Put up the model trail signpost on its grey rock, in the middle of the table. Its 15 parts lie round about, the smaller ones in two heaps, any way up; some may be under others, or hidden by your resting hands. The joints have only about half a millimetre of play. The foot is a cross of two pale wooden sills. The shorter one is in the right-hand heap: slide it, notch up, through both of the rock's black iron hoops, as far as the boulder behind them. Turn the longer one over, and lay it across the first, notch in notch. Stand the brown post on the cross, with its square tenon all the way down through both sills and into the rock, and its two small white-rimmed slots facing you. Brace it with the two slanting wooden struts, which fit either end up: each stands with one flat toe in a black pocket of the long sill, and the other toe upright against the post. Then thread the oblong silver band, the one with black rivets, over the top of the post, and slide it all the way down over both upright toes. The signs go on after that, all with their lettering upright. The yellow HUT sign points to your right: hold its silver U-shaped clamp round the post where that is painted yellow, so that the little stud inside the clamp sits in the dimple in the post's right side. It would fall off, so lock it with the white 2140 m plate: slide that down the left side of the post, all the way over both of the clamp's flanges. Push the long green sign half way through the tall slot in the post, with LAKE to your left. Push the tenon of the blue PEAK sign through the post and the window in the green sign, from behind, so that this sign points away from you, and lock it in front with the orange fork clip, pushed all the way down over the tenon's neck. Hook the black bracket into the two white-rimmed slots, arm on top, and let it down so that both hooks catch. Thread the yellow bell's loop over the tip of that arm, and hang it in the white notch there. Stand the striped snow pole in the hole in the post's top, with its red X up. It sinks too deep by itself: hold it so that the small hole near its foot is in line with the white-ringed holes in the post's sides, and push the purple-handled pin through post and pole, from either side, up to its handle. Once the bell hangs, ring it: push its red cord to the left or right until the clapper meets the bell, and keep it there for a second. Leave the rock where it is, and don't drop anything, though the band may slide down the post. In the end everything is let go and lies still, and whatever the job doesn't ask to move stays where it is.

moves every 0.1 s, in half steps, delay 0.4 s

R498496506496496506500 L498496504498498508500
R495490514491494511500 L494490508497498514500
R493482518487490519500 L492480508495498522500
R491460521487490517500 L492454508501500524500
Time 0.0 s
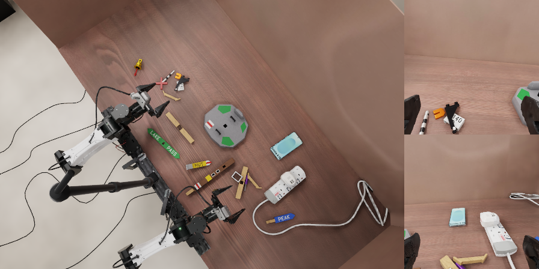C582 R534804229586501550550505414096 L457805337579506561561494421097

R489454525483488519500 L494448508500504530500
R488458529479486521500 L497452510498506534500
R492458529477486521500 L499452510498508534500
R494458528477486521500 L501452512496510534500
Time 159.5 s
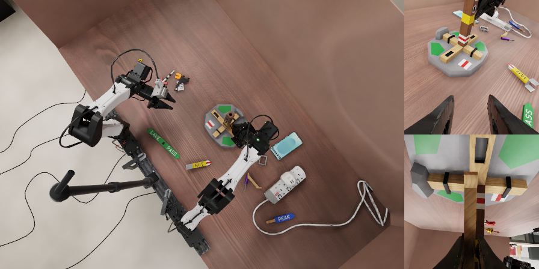C582 R532822303459576550426505433009 L468814325586538465472477407033

R494534494492500506492
R494532494492500506492
R494524494494500504492
R496512496
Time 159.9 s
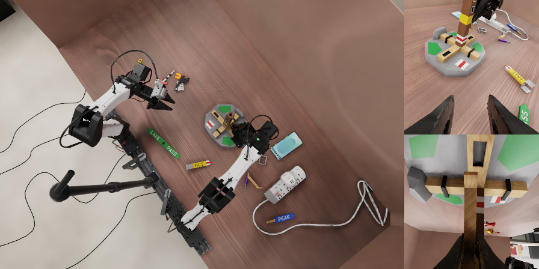C582 R532824303458576550426503433009 L468815324586536464471475407033

hold
hold
hold
R504504500502502500492
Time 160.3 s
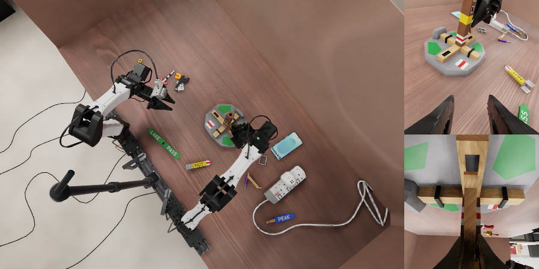C582 R531828303456577547426499433009 L468815324586536464472475408033

R506508500
R506508498
R506506500
R506506500
R506504500
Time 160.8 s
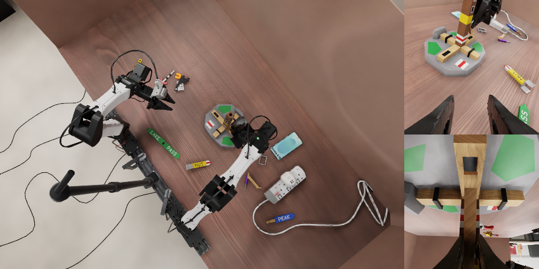C582 R531829303456577547426499433009 L468815324586536464472475408033

R506504498
R506504500
R506504500
R506504500
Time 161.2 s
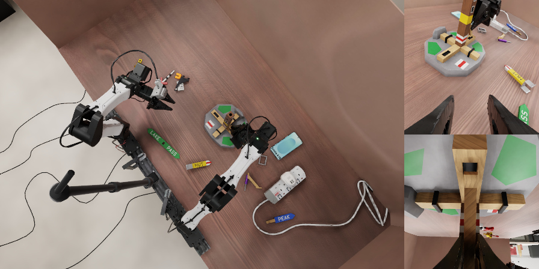C582 R531830303456577547426499433009 L468815324586536464472475408033

R506504500
R504504498
R504504498
R504502498
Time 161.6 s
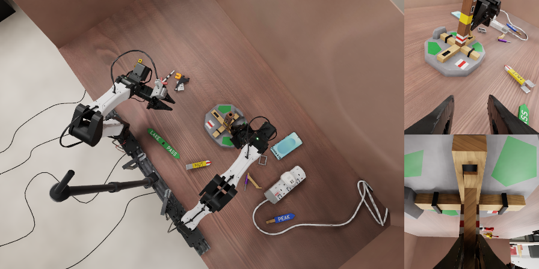C582 R531830303457577547426499433009 L468815324586536464471475408033

R504502500
hold
hold
R502502500
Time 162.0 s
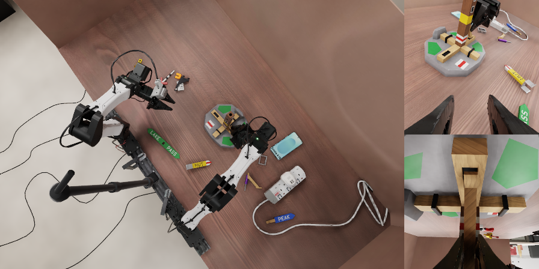C582 R531831303456576547426499433009 L468815324586536464471475408033

R502502500
R502504500
R502504498
R500506498
R502504498
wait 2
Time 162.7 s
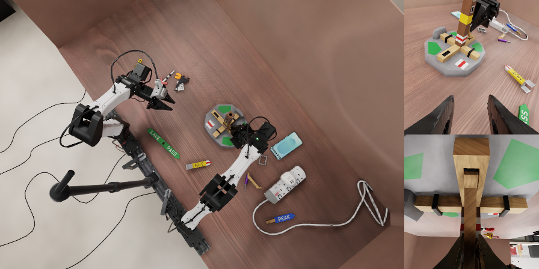C582 R531831303456576548426500433009 L468815324586536464471475408033

hold
R498490502502498496492
R492480504502498492492
R497476512503496490492
R503472516503498486492
R503482516499498486492
R503490514495498486492
R503492512495498486492
R501498510493498488492
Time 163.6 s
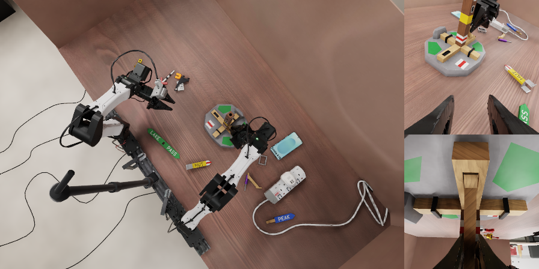C582 R531832303456576548426500433009 L468815324586537464471475408033

R500502508491500488492
R502504508493500490492
R500506508491498488492
R498508506489498489492
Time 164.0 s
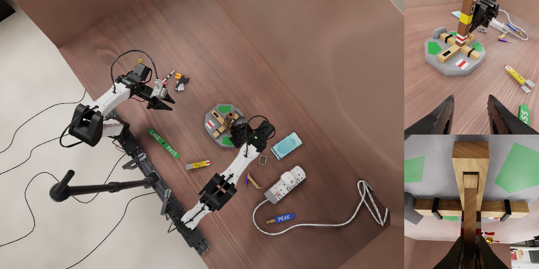C582 R531832303459579546426501433009 L468815324586537464471475408033

R498508504489498489492
R500512500487500489492
R500512500487500489492
R498512502487500487492
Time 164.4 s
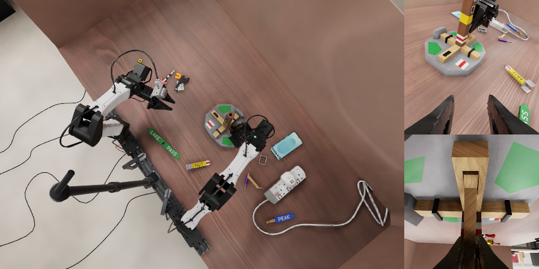C582 R531833304460580544426500433009 L468815324586537464471475407033

R498512502489498489492
R498512502489498491492
R498512502491498490492
R498510502491498490492
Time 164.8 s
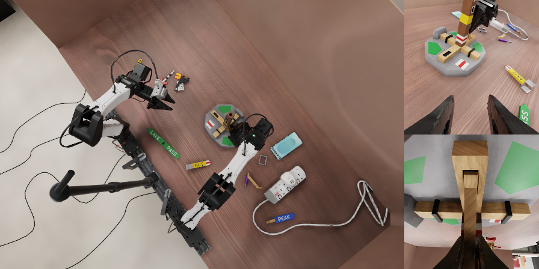C582 R531833304462582543425500433009 L468815324586537464471475407033

R498510500492498492492
R498510500492498492492
R500510502496498494492
R500508500
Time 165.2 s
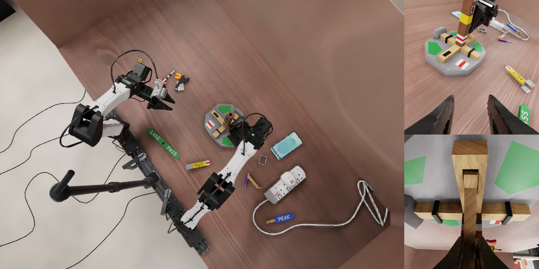C582 R530833304463583541425500434009 L468815324586537464471475407033

R500508498
R500508498
R500508498
R500508498
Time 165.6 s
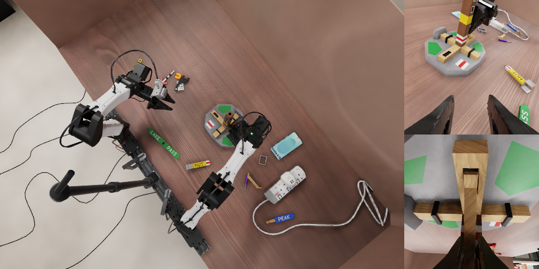C582 R530833304465585540426501433009 L468815324586537464471475407033

R500508498
R500508498
R500508498
R500508498
R502504498
R506500496500500502492
R506498496502500504492
R508496496504500504492
R508496496506500504492
R508494494506500506492
R506496492504500506492
R506496492504500506492
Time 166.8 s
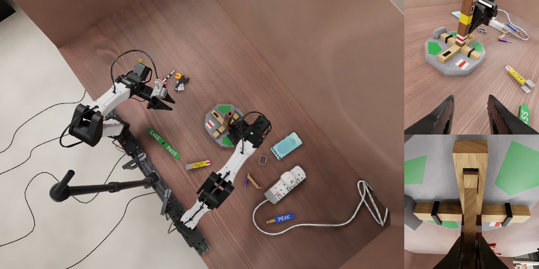C582 R530833304465585539426501433009 L468815324586537464471475407033

R502498492504498504492
R495498490
R496500496502498504492
R496504500500498502492
R500504504
R500504506
R500506500498498500492
R502506494498500498492
R500508494496500496492
R500510496494500496492
R500510496496500496492
R500510496496500496492
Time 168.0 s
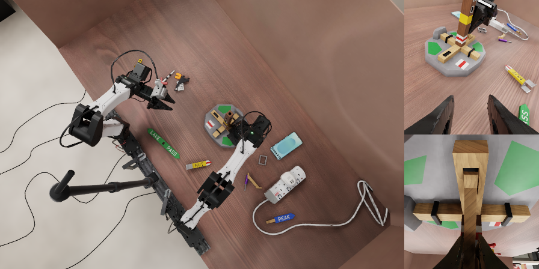C582 R530833304465585539426500433009 L468815324586537464471475407033

R500510496
R500510496
R500510496
R500510496
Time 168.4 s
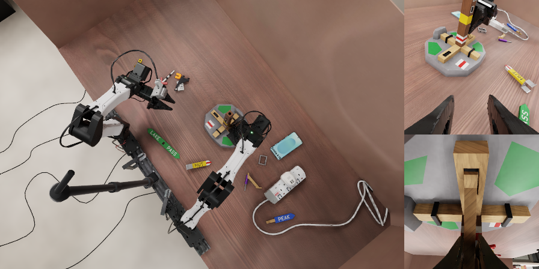C582 R530833304465586538426500433009 L468815324586537464471475407033

R500510496
R498508496
R498508496
R498508496
R498508496
R498508496
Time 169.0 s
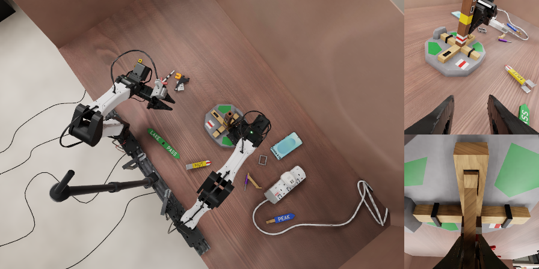C582 R530834304466586537426500433009 L468815324586537464471475407033

R498508496
R498508496
R498508496
R500506496
R500504496
R500502496
hold
R500498496
R500496496
R500496498
R500492500
R502488500
R502488500
R502488500
R502488500
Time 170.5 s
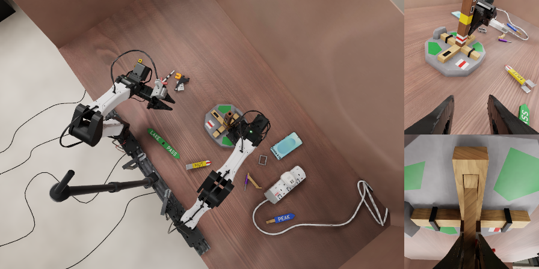C582 R530835304467587536426499432009 L468815324586537464471475407033

R502488500
R502488500
R502488500
R500490500
R502490500
R500490500
R500490500
R500490500
R500492500
R500492502
R498492502
R498492502
R500492500
R500492500
R500492500
R498494502
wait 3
R502498498
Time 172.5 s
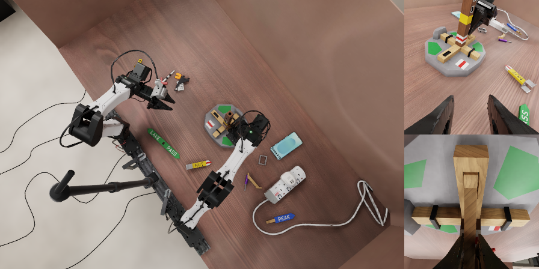C582 R530834304467587536426500432009 L468815324586537464471475407033

R502498496
R500498496
R500500496
R502502498
R502506498
R502506498
R500508496
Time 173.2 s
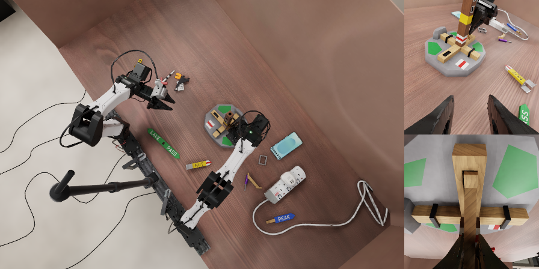C582 R530834304467587536426500432009 L468815324586537464471475407033

R500506498
R502508498
R502508498
R502506498
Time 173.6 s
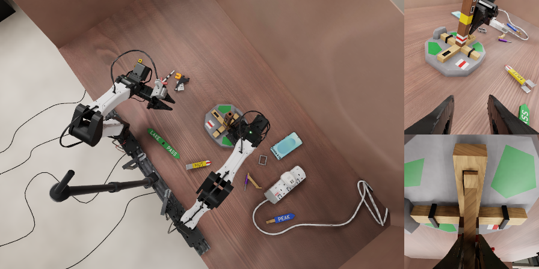C582 R530834303467587536426500432009 L468815324586537464471475407033

R502506498
R502506498
R502506498
R502506498
R502506498
R500506498
R500506498
R500506498
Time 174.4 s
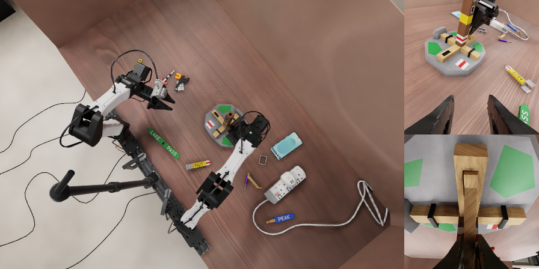C582 R530834303467587536426500433009 L468815324586537464471475407033

R500506498
R500506498
R498504502
R496502506
R496502506
R498500508
R498502508
R500502508
R501502510
R500504508
R500506508
R502506508
R502506506
R502508504
R502508504
R502508504
R502506504
R500506502
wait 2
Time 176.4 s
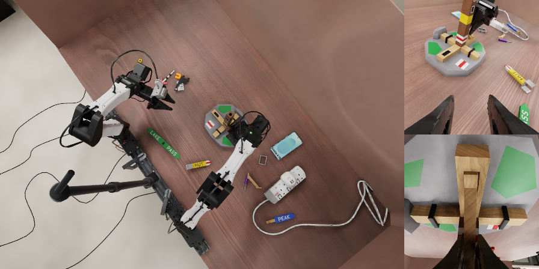C582 R530834304467587537426500432009 L468815324586537464471475407033

hold
R498498502500500500526
R498498502500498500526
R498498502500498500518
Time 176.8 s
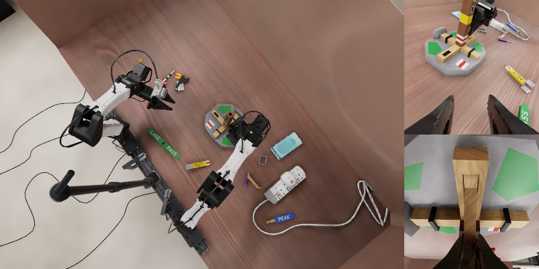C582 R530835304466587536426499433009 L468815324586537464471475407033

R498494504
R498492504
R498494502
hold
hold
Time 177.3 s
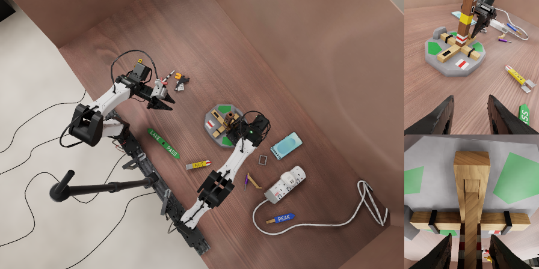C582 R530836304467587535426499433033 L468815324586537464471475407033

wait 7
R516468503508502496500
R532438504513504489500
R532436496512504491500
R525442487506502494500
R529440476
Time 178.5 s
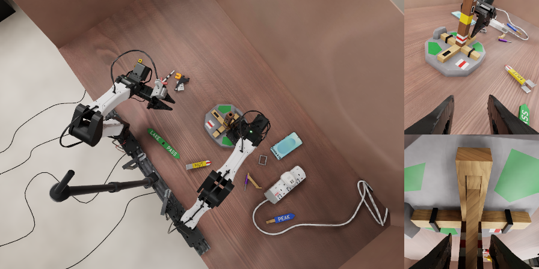C582 R530835304467587536426500433033 L468815324586537464471475407033

R532436472504502496500
R542462456500502494500
R547490441496504492500
R541504444494504492500
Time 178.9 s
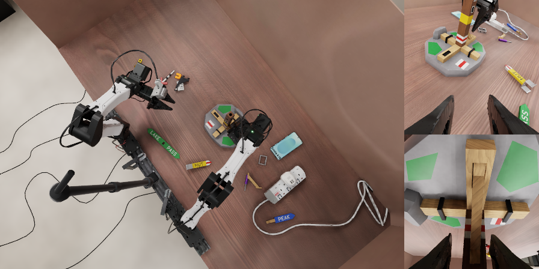C582 R532830304468587536426501432033 L468815324586537464471475407033

R544508431489502491505
R548508423487502487505
R552506423489502485500
R553504415487502485500
